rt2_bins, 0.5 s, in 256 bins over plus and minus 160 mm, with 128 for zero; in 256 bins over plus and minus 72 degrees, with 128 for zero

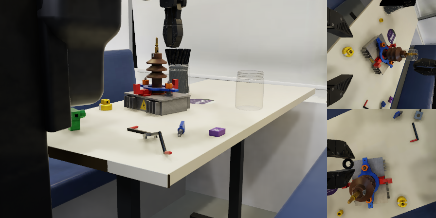R 467 -6 243, -1 0 -100, 38 93 -1, 25. L 313 302 204, 46 -64 -61, -81 -59 0, 84. Camera -680 -699 297, 83 53 -21, 54 -84 0

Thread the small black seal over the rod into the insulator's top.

0 139 182 160 128 128 102 224 128 128 128 128 128 128 54
